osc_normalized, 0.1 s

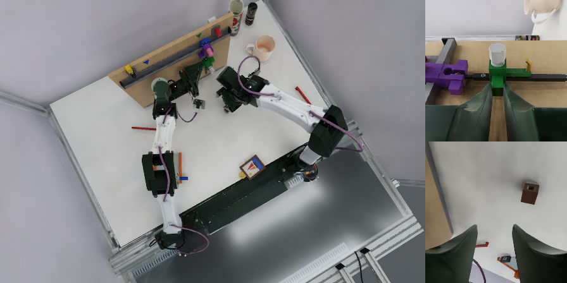R 384 -121 97, 34 2 -94, -93 -17 -34, 46. L 517 -96 179, -1 -100 0, 0 0 -100, 14. Camera 166 55 958, 10 -6 -99, -49 -87 1

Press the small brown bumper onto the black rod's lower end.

[0.000, -0.008, -0.018, -0.006, 0.035, 0.001, -0.07, 0.000, 0.000, 0.000, 0.000, 0.000, 0.000, 1.00]
